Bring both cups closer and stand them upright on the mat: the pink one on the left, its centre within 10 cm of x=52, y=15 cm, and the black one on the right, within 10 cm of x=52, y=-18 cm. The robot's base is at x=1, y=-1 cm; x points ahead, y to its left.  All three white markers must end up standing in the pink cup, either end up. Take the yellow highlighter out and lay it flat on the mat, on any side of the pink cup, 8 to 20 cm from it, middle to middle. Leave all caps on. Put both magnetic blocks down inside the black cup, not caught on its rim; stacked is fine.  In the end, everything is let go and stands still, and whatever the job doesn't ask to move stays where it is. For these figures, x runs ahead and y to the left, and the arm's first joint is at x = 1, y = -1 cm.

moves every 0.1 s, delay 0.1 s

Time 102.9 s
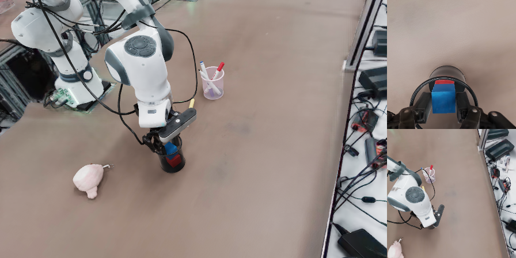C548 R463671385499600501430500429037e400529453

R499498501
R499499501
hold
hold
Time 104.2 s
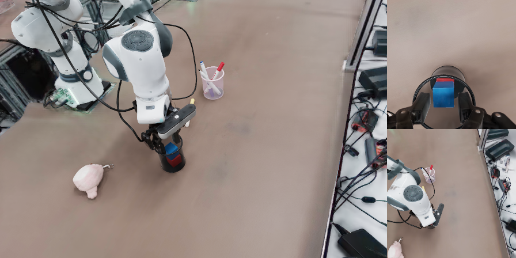C548 R464666385501600501430501429041e397528455

R493458497
R494452496499500502524
R494447495499500503524
R495450495499500503524
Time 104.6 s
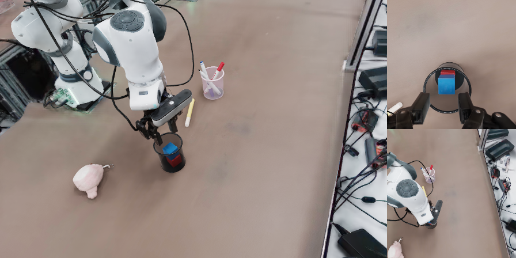C548 R463654385503600502430503429046e391524459

R495456494498501504514
R496472494498502504500
R496486493498502504500
R496496493498503505500
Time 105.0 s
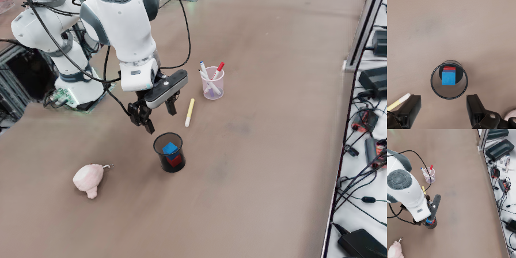C548 R463642386504600502431504428065e385522462

R496501493499503505500
R496501493499503505500
R496501493499502505500
R497501492498502505500
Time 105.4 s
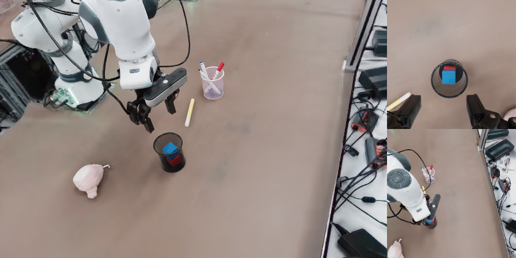C548 R463641386504600502431504428065e384521463

R497500492498502505500
R497500492498503505500
R498500492498503505500
R498500492498503504500
R498500492498503504500
R498500492498503504500
R498500492498502504500
R498500492498503504500
R499500493499502504500
R499500494499502504500
R499500494499502504500
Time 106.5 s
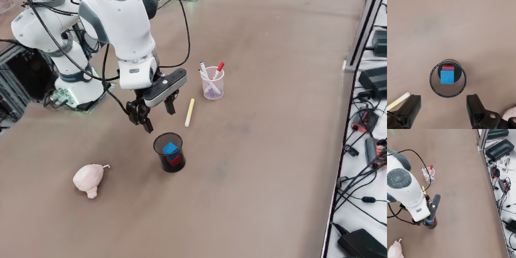C548 R462641386503600501431503428065e384521463

R499501494499502504500
R500501494499502503500
R500501494499502503500
R500501494499502503500
R500501494499502503500
R500501494499502503500
R500501494499501503500
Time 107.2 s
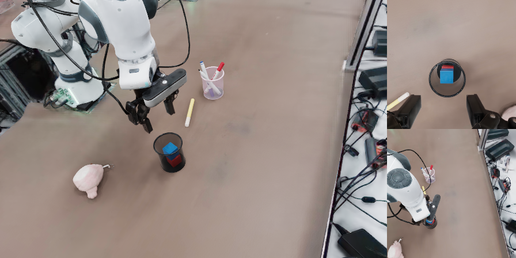C548 R462641385502600501430502429065e384521462

R502501495
R503502497
R503503498
R502504498
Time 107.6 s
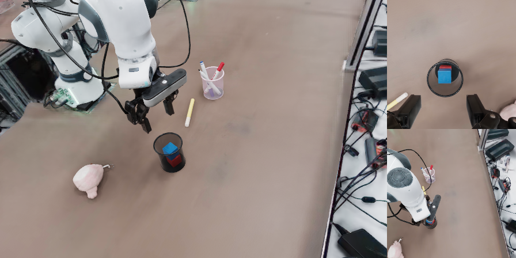C548 R462640385501600500430501429065e384521462

R502504498
R502504498
R502504498
R502504498
R502503498
R502502499
hold
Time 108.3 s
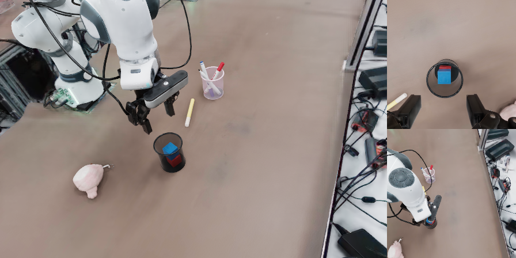C548 R462641384500600500430500429065e385522462

hold
hold
hold
hold
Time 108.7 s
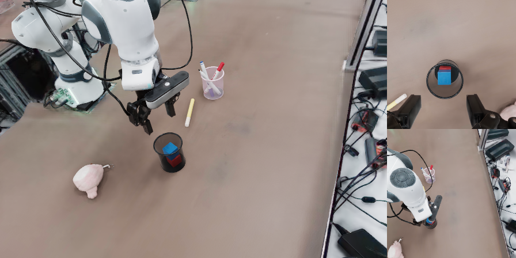C548 R462641384500600500430500429065e386522462

hold
hold
hold
hold
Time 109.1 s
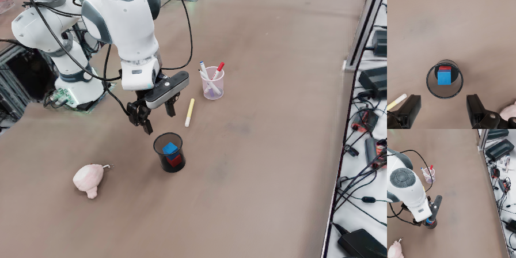C548 R462641384500600500430500429065e386522462

done
